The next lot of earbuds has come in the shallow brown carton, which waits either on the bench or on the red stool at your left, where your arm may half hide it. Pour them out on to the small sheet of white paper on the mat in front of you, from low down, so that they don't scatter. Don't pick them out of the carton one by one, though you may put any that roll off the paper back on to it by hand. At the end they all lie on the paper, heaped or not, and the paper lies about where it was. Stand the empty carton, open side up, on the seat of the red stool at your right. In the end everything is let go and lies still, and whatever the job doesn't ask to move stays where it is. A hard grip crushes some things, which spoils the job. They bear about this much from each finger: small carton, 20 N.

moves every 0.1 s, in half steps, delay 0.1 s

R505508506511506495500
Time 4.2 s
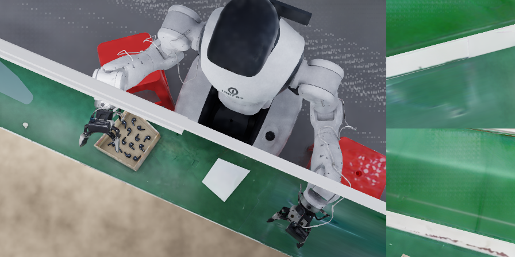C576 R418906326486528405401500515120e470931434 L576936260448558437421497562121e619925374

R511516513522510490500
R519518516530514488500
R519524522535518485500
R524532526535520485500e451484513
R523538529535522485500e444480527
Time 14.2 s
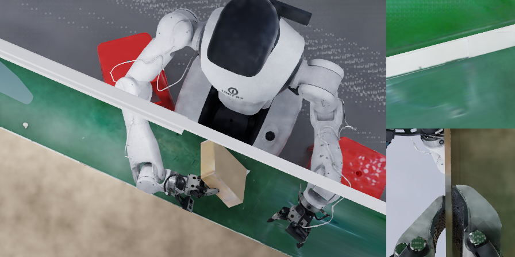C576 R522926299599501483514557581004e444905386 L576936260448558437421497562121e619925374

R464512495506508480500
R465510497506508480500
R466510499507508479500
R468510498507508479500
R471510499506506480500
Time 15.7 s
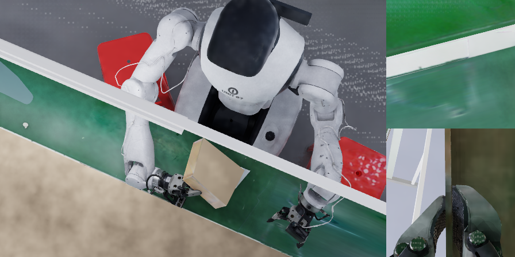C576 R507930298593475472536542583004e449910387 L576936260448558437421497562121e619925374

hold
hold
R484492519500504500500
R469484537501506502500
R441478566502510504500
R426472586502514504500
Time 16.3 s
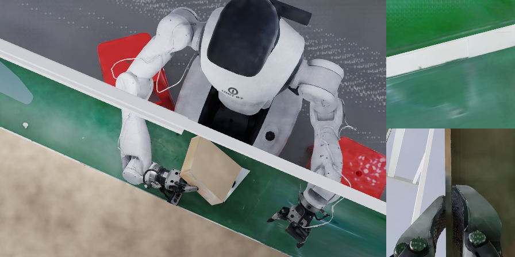C576 R503927303592476469539542582004e442909396 L576936260448558437421497562121e619925374

R415474605503514505500
R415476614503514507500
R417484618503514512500e448446641
R418492621502512514500e459430631
R420498620503512516500
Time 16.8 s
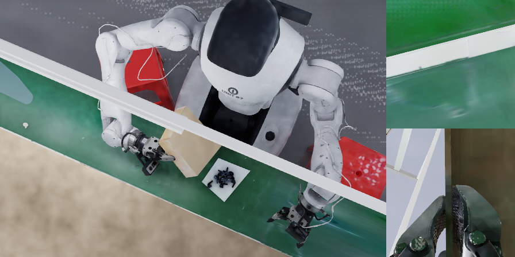C576 R481921330588483456547544576004e425899429 L576936260448558437421497562121e619925374

R421504622506512517500
R426512624506512522500
R429520625507510523500
R433530628509508524500
R433536628511508528500
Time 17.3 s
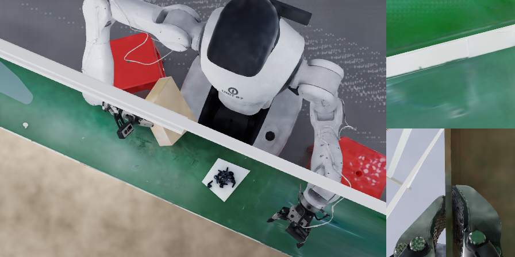C576 R461923360584499446546552572004e418870450 L576936260448558437421497562121e619925374

R434544627510510531500
R438548625511510532500
R441558626513508536500
R442562623514508538500
R444572620513510540500
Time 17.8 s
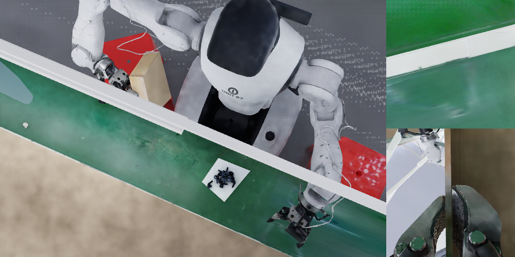C576 R445935392576527441535561572004e419848451 L576936260448558437421497562121e619925374

R446576619514510542500
R452584616515510546500e498490487
R457590614514510549500e495500489
R465594608516508548500
R472594598516508548500
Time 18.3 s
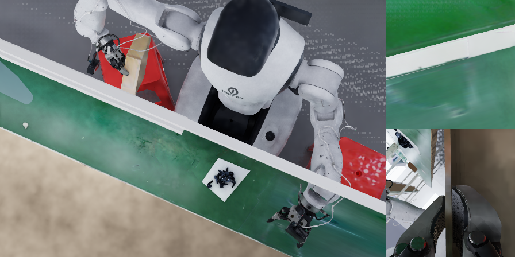C576 R432957420551561439513564576004e420845450 L576936260448558437421497562121e619925374

R479586581514508542500
R486580569514508538500
R491578555513508536500
R495574549511506537500
R497578546511506537500
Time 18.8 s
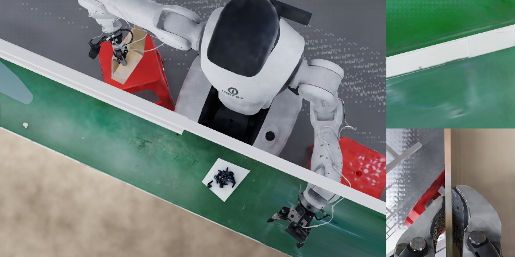C576 R425980438517582446493556582004e419854451 L576936260448558437421497562121e619925374

R500580542513508536500
R500590538515508541500
R501598535516506548500
R509612527519508553500
R511626523522510556500
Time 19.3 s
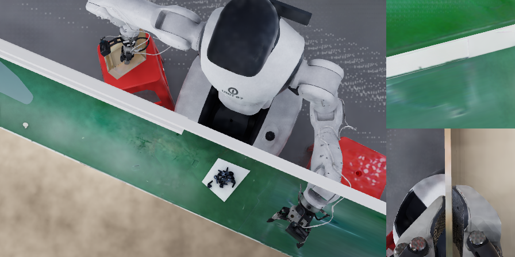C576 R422999448477588458478537590004e422874455 L576936260448558437421497562121e619925374

R519628507524510555500
R516626497524510555500
R516604488518508542500
R514582487512506530500
R498558492507504519500
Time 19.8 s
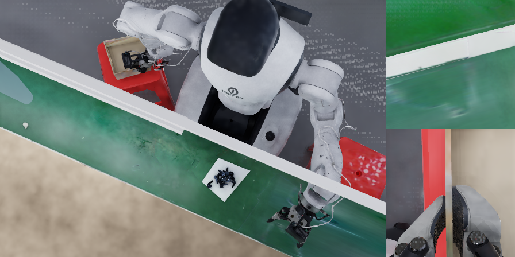C576 R425999451437575479475506597004e442909456 L576936260448558437421497562121e619925374

R497544493503502507500
R492530497
R495522498
R497510499
R496502497
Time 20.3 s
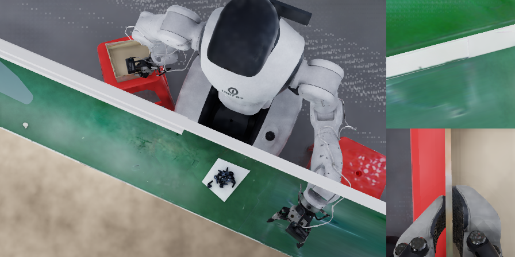C576 R425999450433572482476502597004e453920452 L576936260448558437421497562121e619925374

R496500497
R496500497
R496500497
R496498497
hold
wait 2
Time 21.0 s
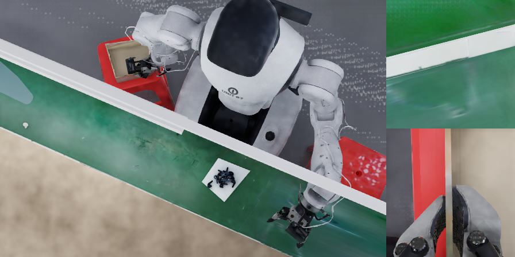C576 R425999450433572482476502597004e454920452 L576936260448558437421497562121e619925374

R498498501501500502540
R500498500500500500540
R502482499500500500540
R500464500500500500540
R490436511504498503540
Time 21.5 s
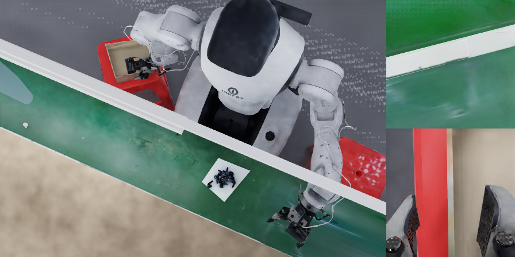C576 R425999449432571482477502597056e451918453 L576936260448558437421497562121e619925374

R483414526510498506540
R467414542520496510540
R455422555526496512527
R458440547521496512512e473456522
R471456536516498510500e485468520
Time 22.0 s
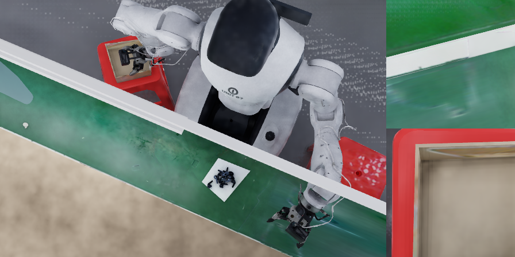C576 R416999458426567490474485596119e437905457 L576936260448558437421497562121e619925374

R490478520506500504500
R497494508
hold
hold
hold
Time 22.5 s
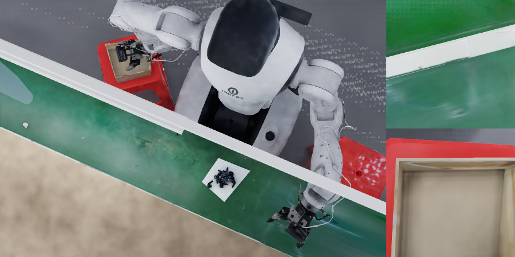C576 R413999461424565493474480595119e435901459 L576936260448558437421497562121e619925374

hold
hold
hold
hold
hold
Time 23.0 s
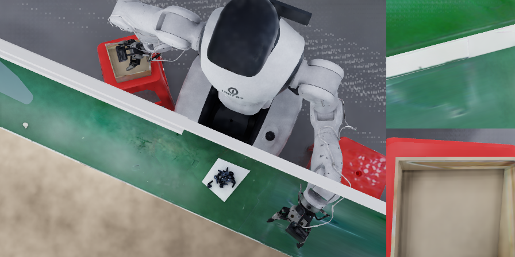C576 R413999461425565493474480595119e435901459 L576936260448558437421497562121e619925374

hold
hold
hold
hold
hold
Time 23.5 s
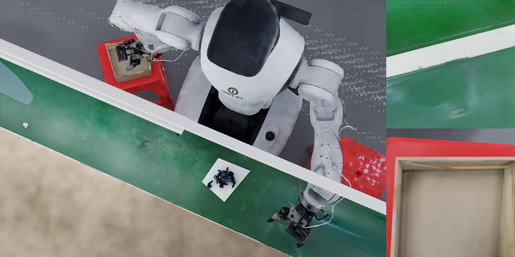C576 R413999462425565493474480595119e435901459 L576936260448558437421497562121e619925374

done
